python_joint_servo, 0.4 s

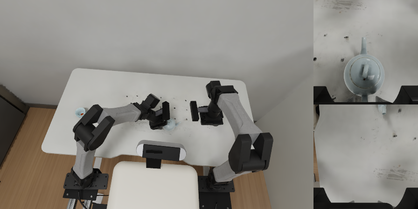R joints 5 92 75 -74 0 -88, 276 -319 162, -2 -1 -100, 100 5 -2, 43. L joints -42 118 73 -13 30 38, 298 -48 40, 1 -68 -73, -100 -3 2, 38. Camera -95 -11 954, 50 -1 -87, 2 -100 3
right.servo_j([0.089, 1.600, 1.305, -1.297, 0.005, -1.531])
right.gripper.move(0.043)
left.servo_j([-0.725, 2.064, 1.272, -0.224, 0.531, 0.655])
left.gripper.move(0.038)

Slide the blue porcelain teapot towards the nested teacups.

right.gripper.move(0.042)
left.servo_j([-0.723, 2.060, 1.270, -0.226, 0.525, 0.652])
left.gripper.move(0.000)
